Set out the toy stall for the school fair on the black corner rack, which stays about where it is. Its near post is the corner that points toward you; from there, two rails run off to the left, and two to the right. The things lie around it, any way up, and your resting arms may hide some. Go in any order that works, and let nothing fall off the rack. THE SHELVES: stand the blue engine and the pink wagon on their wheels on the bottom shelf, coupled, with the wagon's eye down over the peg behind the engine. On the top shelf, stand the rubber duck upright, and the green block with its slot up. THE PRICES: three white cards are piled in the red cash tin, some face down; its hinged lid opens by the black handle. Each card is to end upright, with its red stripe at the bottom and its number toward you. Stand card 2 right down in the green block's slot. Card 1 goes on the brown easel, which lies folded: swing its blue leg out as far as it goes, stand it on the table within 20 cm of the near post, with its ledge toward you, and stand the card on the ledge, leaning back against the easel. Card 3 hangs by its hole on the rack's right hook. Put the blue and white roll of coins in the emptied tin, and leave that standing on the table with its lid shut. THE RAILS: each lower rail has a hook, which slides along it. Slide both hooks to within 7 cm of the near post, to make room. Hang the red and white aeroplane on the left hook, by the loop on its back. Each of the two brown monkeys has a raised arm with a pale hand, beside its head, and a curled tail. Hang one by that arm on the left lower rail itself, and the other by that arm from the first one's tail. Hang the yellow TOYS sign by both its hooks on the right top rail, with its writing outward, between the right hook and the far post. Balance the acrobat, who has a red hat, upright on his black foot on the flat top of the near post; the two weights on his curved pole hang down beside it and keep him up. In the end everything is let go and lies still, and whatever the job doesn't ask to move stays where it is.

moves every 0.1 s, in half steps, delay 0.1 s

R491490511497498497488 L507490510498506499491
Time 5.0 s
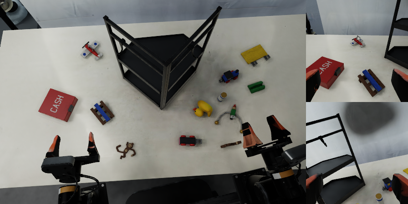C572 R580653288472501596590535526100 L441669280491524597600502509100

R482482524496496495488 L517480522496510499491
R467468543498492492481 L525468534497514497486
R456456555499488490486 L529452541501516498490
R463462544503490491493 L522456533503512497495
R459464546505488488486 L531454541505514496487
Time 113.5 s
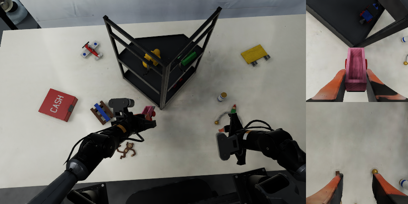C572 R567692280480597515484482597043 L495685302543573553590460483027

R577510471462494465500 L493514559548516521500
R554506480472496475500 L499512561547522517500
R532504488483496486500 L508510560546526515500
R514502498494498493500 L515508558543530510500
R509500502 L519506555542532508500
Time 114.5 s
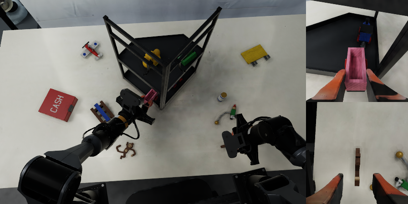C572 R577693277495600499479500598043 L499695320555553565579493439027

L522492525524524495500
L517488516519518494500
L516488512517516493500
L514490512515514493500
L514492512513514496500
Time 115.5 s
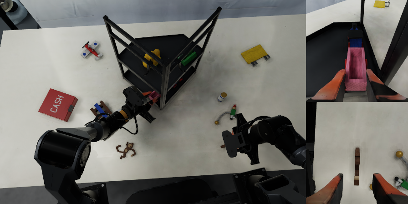C572 R577693277495600499480500598043 L504699323567544559566501425027

L504482505507502494500
L503482503507502494500
L503482503505502494500
L501486504505500494500
L501492502
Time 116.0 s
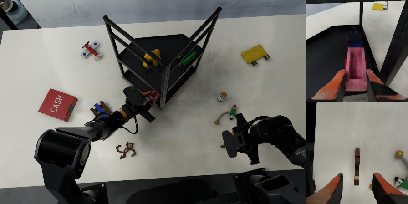C572 R577693277495600499479500598043 L505697324569542560565502424027

L501494502
hold
hold
hold
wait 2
L501510502
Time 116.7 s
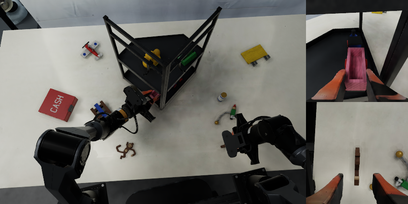C572 R577693277495600499479500598043 L505696324569540560565502424027

L504518505
L506522507
L507518510
L510512512
L512506511
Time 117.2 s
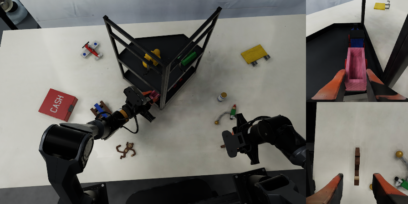C572 R577693277495600499479500598043 L505701325568541560566501425027

L513506509
L514506506
L516506504
L513512500
L515512500
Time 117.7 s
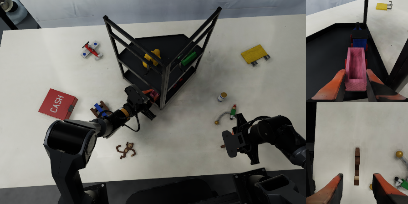C572 R577693277495600499479500598043 L505702327568540561566501425027

L516510504
L515506502
L512506498
L509508495
L507512494
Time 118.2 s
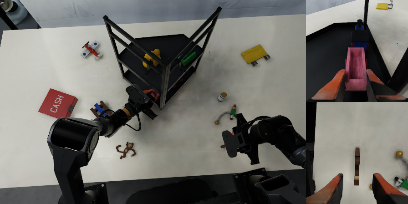C572 R577693277495600499479500598043 L506703328568539562567501425027

L507510494
L506510492
L506510492
L506510492
L506510492
L506510492
L505510494
L505508494
L505508494
L505508494
L503508495
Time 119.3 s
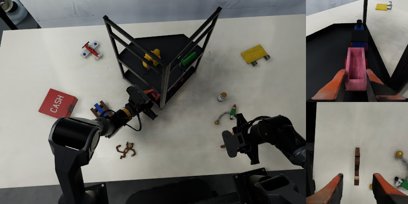C572 R577693277495600499479500598043 L507704328569539561566502425027

L499508496
L498506499
L498506499
L498506499
L498506499
L498506499
L498504499
L498504499
L498504499
L498504499
L498504499
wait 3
L498496501
L500490500
L498484501
L500476500
L500478500
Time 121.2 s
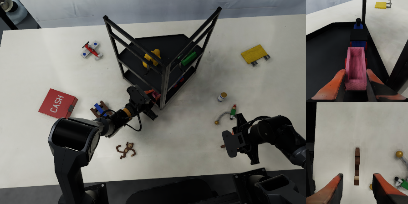C572 R577693277495600499479500598043 L507704328568541561566502425027

L501480502
L502480501
L502480501503500495500
L502480501503500495500
L502480501503500495500
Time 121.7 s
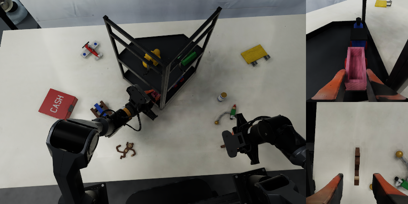C572 R577693277495600499479500598043 L507704327568542560566502425027

L502482501505500494500
L503484503505500494500
L501484504505500496500
L504484505505500496500
L502484508505500496500
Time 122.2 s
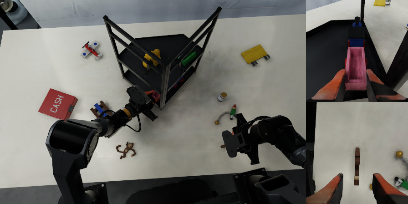C572 R577693277495600499479500598043 L507704326568543559565501424027

L502484506505500496500
L502486506
L502488506
L501494504
L501496504
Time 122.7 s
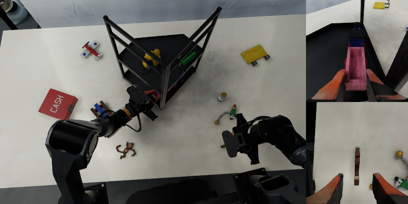C572 R577693277495600499479500598043 L507702327569541560565502424027

L501496502
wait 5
L502500501
L505502503
L504504501
L502508501
L502514499
L501518498
L499518498
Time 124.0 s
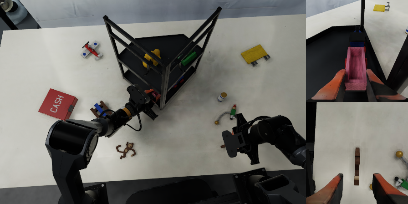C572 R577693277495600499479500598043 L507701327569539561565502424027

L499516498
L499516498
L499514498
L499514498
L499512498
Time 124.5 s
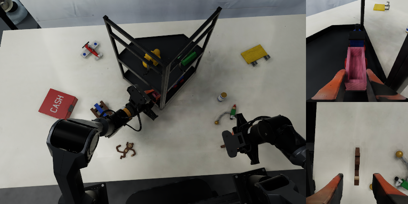C572 R577693277495600499479500598043 L507703327569539560565502424027

L499508498
L502504499
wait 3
L499502498
L497504497
L497506497
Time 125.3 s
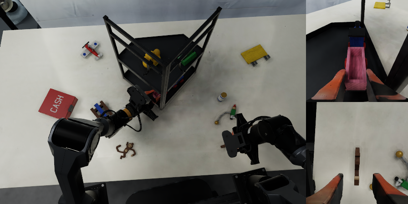C572 R577693277495600499479500598043 L507704327569540560565502424027

L497508497
L495508497
L496506499
L496504499
L496502499
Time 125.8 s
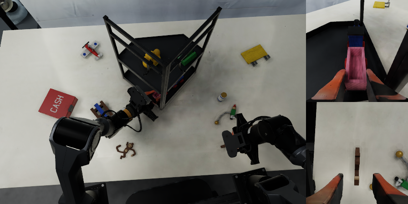C572 R577693277495600499479500598043 L508705327569540560565502424027

L496502499
L496502499
L496502499
L496502499
L498502499
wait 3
L499502498500500500523
L499500498500500500523
L499502498498500501514
L498504499
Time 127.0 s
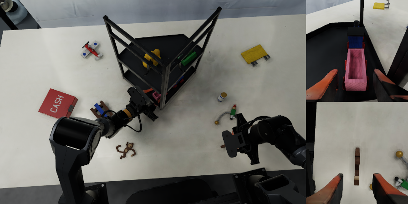C572 R577693277495600498479500598043 L508704327570539560565502424049

hold
hold
hold
L491498492
L486492488
